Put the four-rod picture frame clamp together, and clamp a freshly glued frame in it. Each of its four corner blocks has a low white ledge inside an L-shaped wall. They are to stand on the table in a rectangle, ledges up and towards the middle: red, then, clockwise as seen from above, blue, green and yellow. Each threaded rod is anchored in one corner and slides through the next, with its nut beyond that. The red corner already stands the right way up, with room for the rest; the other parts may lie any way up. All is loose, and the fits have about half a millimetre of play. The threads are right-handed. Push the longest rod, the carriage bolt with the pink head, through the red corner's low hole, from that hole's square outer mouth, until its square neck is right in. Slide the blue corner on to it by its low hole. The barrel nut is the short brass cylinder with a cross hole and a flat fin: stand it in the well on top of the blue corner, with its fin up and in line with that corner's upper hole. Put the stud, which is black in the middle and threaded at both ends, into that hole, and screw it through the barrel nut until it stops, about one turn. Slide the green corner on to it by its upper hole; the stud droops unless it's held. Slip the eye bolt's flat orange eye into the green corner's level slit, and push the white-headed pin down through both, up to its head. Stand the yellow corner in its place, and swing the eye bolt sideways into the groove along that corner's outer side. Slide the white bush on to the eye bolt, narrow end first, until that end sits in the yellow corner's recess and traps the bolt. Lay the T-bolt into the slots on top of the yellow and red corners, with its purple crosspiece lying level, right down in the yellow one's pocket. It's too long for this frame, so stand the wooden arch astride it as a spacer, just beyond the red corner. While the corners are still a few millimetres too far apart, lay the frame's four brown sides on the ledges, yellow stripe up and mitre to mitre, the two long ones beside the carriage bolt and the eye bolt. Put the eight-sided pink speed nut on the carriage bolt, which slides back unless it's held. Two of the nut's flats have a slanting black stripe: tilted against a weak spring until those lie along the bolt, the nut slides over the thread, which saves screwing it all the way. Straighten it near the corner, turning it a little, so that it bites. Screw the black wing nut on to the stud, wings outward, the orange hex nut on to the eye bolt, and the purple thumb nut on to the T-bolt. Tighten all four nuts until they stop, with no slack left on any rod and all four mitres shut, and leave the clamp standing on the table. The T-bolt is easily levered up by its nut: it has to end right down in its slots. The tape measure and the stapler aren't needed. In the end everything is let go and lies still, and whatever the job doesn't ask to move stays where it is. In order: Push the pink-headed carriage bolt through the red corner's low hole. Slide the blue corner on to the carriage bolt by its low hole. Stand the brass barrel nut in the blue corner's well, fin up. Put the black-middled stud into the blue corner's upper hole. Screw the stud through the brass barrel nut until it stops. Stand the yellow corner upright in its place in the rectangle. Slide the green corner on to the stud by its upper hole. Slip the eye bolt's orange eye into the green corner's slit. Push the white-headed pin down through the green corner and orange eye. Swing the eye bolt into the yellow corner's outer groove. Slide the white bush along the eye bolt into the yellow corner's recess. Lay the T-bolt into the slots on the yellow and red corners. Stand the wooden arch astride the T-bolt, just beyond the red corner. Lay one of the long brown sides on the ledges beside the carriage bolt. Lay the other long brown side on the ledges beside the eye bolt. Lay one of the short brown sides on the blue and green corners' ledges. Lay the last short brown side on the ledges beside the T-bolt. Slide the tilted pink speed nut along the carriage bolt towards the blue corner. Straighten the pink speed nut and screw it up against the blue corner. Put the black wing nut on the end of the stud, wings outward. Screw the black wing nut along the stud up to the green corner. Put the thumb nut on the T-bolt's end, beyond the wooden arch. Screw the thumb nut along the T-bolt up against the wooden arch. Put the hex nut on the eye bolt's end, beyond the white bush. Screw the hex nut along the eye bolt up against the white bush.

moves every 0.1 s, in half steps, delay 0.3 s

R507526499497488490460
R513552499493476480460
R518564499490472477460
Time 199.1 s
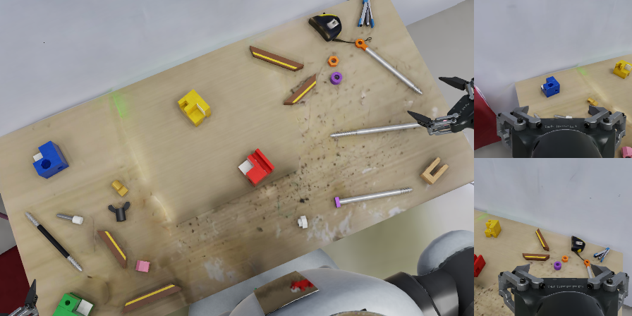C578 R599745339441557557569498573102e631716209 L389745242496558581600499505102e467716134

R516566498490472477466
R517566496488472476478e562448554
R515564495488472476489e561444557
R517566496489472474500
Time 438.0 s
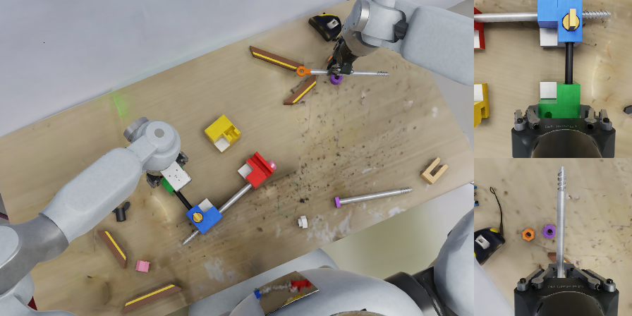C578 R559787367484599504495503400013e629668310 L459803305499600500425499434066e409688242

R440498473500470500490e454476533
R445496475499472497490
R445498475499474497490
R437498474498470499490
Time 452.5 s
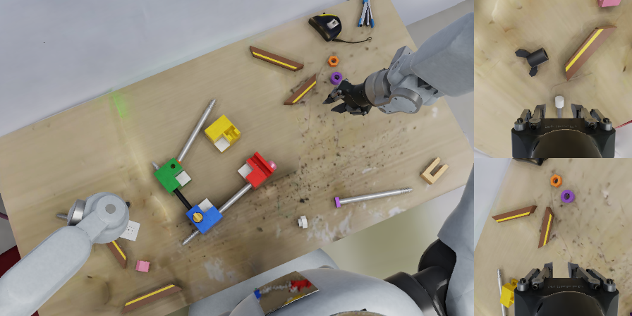C578 R556779343463592514577538450025e595620319 L407796276461592509476499403044e393679208

L494498504
L498498506
L500498504
L500498504
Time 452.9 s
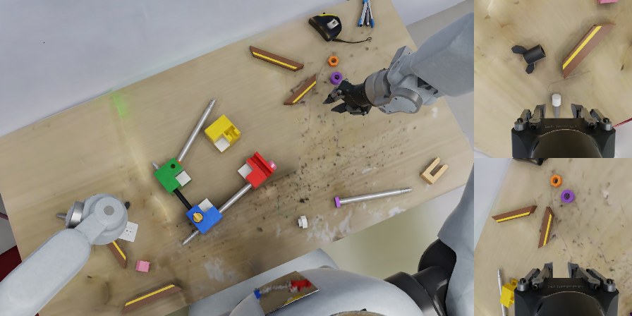C578 R556779343463592514577538450025e595620319 L405797274460591508477499403044e393681205

L500498504
L500498504
L500498504
L500500504
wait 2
L490518503
L481534503503500499500
L477534497
L483528499
L488524504e509524495
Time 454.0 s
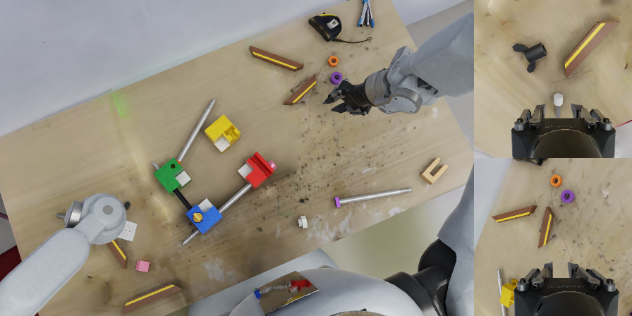C578 R556779343463592514577538450025e595620319 L404799276460591510477500403044e393682205

L492522503e507526492
L492518499
L494512504
L497508503
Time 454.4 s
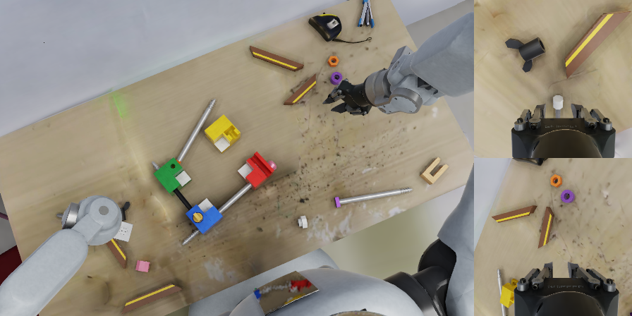C578 R556779343463592514577538450025e595620319 L401804276460591510477500403044e394685205

L498508504
L499510502
L499512502e507518494
L499512502e507520492
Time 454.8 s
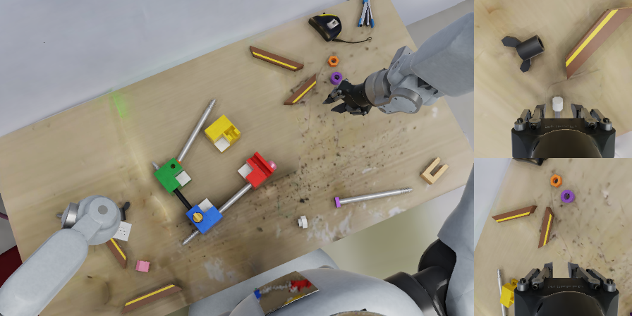C578 R556779343463592514577538450025e595620319 L400807276460591510478500403044e395687204

L499508502
L499502502500498500460
L500500500500498500460
L501500498500500500468
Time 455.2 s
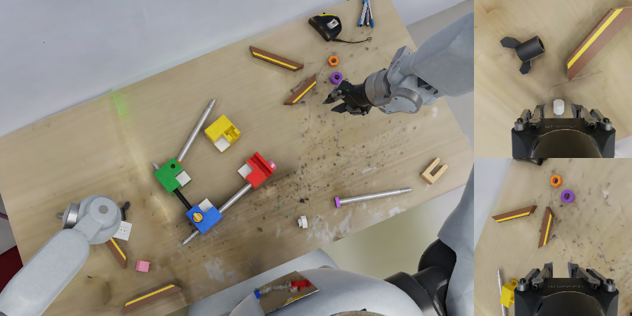C578 R556779343463592514577538450025e595620319 L399809277460591510477500403044e396689204

L501500498500500500483
L501500498500500500483
L498500499500500500483
L498500499
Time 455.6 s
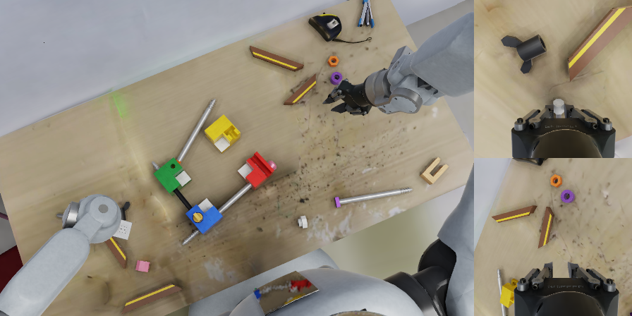C578 R556779343463592514577538450025e595620319 L399809277460591510478501402018e395689204

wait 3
L503470503
L508442507
L517416518503500493490
L521404517503498486490
L528402522506496479490
L541410527508496471490e491470458
L542436528507494466490e497484466
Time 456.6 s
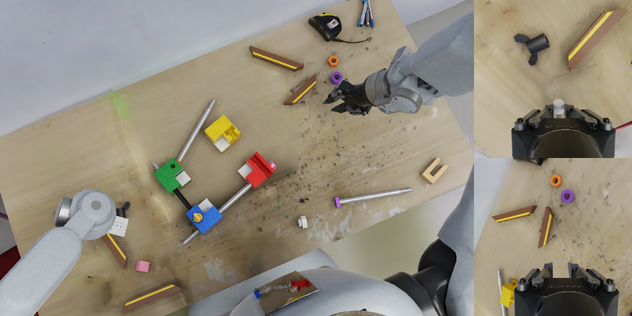C578 R556779343463592514577538450025e595620319 L401796278463592509479501402018e393684201

L545462527507492466490
L546484525505492467490
L545496527505492466490
L544500529505492466490
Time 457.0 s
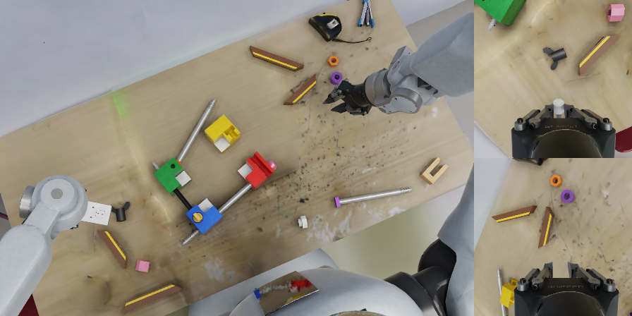C578 R556779343463592514577538450025e595620319 L410781283484598512484510402018e392678194

L541500527503492467490
L544502531501492466490
L548502530501492466490
L546502530501492466490
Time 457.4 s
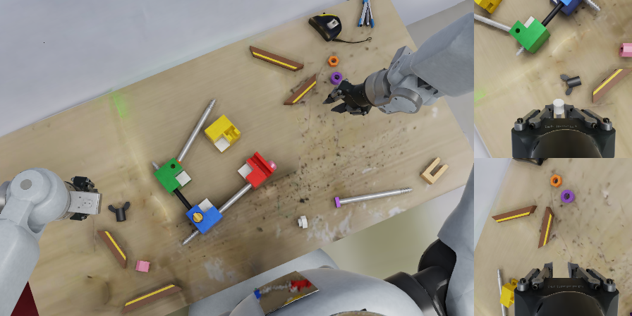C578 R556779343463592514577538450025e595620319 L421780288510598515493516402018e392678193

L546502530499492465490
L544504531497492466490e513538521
L544504531497492466490e515544521
L546502530497492464490
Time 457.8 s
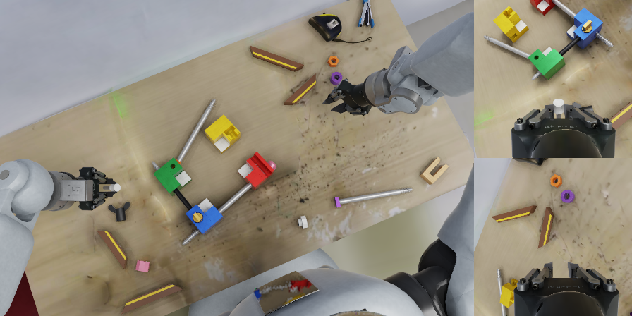C578 R556779343463592514577538450025e595620319 L430780293531593517501517402018e392681195

L544502529497492464490
L546504530495494465490
L546506530495494465490
L542506528494494467490
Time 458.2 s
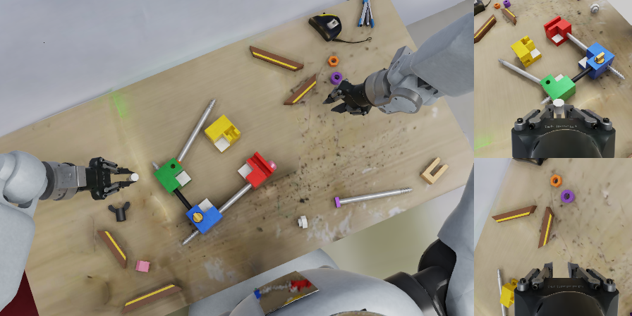C578 R556779343463592514577538450025e595620319 L441780299554582517510514402018e395689200

L534508523494496472490
L527506520496496479490
L521504513495498485490
L520498510498498488490
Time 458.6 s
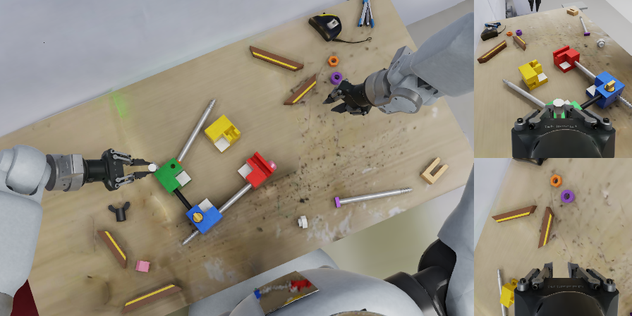C578 R556779343463592514577538450025e595620319 L453780305575564517517507402018e400697208

L520496510499498491490
L517498507499500491490
L517498507499500493490
L511500505498500495490
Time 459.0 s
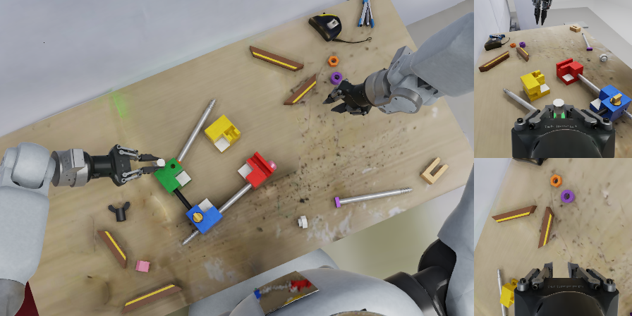C578 R556779343463592514577538450025e595620319 L458780308581556517519503402018e403701212

L511498505499500493490
L511498505499500493490e499492513
L511500505e497490512
L507500503499500497490
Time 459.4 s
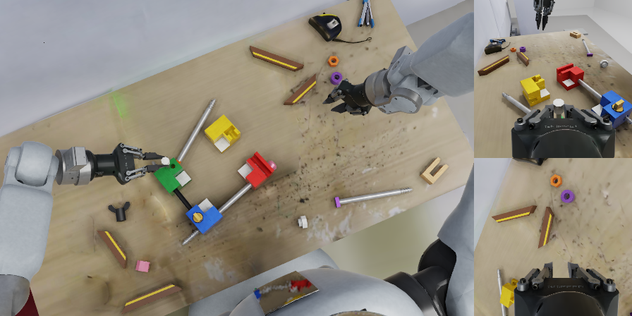C578 R556779343463592514577538450025e595620319 L461780309584552517519501402018e404703214

L506500500
L504500500
hold
hold
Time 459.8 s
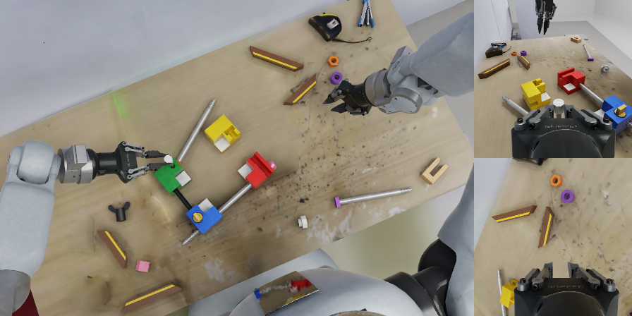C578 R556779343463592514577538450025e595620319 L462780310585550517519500402018e405702216

hold
hold
hold
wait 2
L500508500502500501504
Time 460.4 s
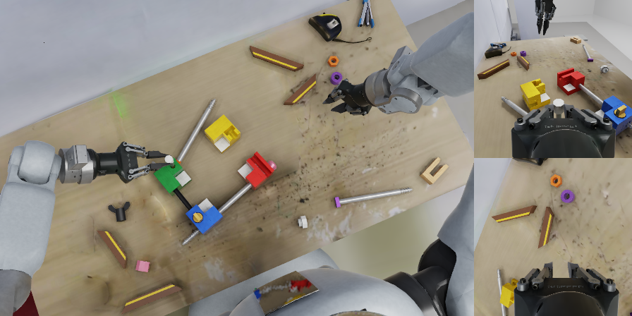C578 R556779343463592514577538450025e595620319 L463780310585549516519499402018e405702216

L498518499504502502500
L499520497
L499514497
L499512497
L500512496
L500516496e497492507
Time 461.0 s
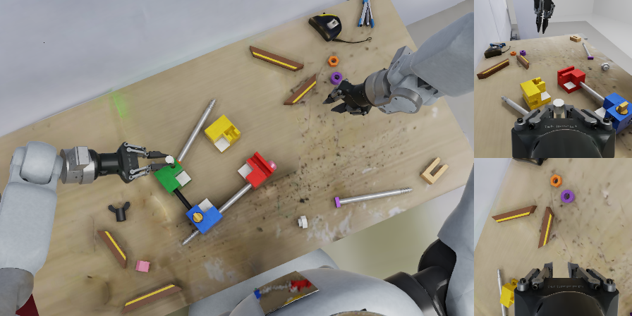C578 R556779343463592514577538450025e595620319 L462782310585549517519501402018e406703217

L499518497e498492510
L496520500
L497524501
L498526499
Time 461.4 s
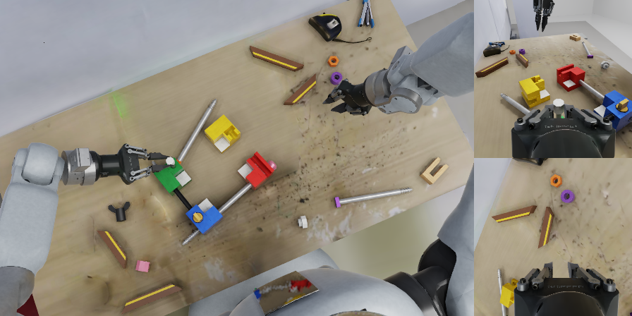C578 R556779343463592514577538450025e595620319 L463784310585549516518501402018e406703218

L498526499
L498516499
L498514499
L498516499
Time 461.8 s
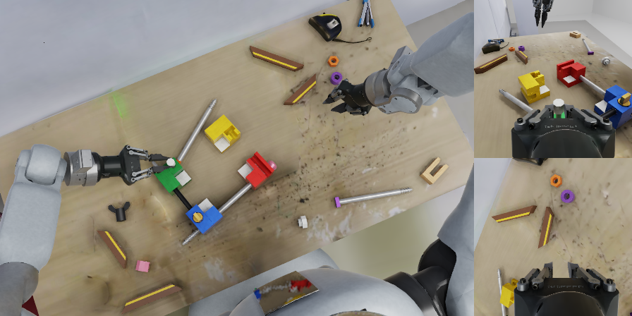C578 R556779343463592514577538450025e595620319 L462789310585549516518501402018e407704220

L498518499
L498512499
L498510499
L501512498
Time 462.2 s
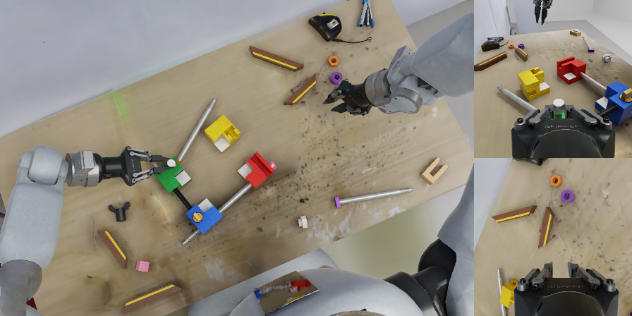C578 R556779343463592514577538450025e595620319 L462791310585549516518501402018e408705221

L501514498e499496508
L501514498e499496508
L501508498
hold
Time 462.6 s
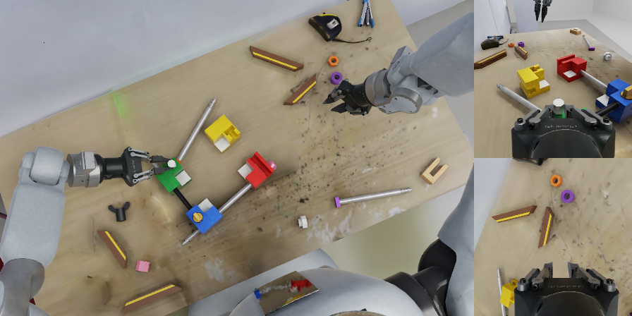C578 R556779343463592514577538450025e595620319 L462793310585549517519501402018e409706222

hold
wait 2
L500502500500500500514
L500502500500500500514
L500502500500500500511
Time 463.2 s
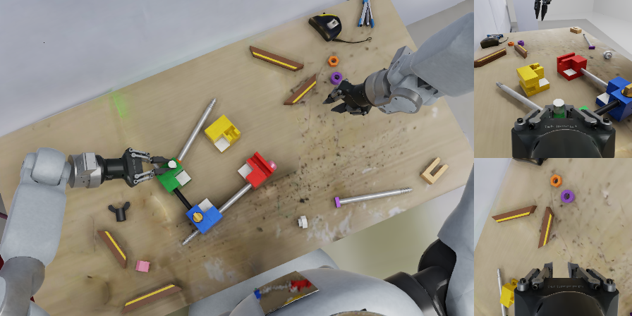C578 R556779343463592514577538450025e595620319 L463794310585550517519501402018e409705223

hold
hold
hold
hold
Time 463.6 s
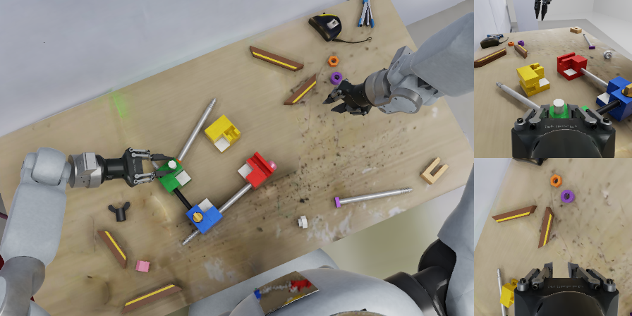C578 R556779343463592514577538450025e595620319 L463795310585550517518501402031e409705223

L481486494
L460472492
L450458497496494505500
L457452500492492510500
L493464508487486516500
L523478518483480521500
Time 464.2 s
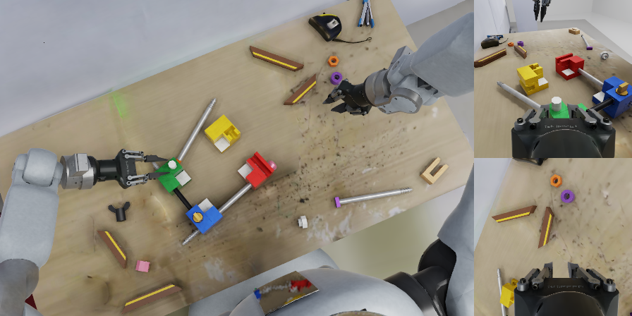C578 R556779343463592514577538450025e595620319 L458791308585550516519500402031e407703221

L542488513483480519500
L535490519487478521500
L529496518486478523500
L530494521485478520500
